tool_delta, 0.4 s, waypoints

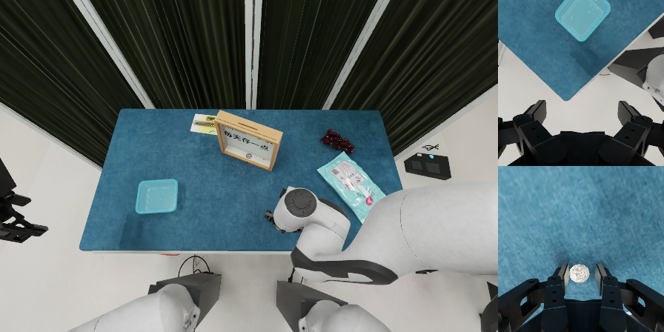R 122 805 124, 1 100 0, 92 -1 -40, 33. L -475 485 93, 3 100 -1, 71 -3 -70, 85. Camera 826, 1 91 41, 100 -1 0

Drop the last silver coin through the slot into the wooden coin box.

R498496500500499500467 L501500501500500500500
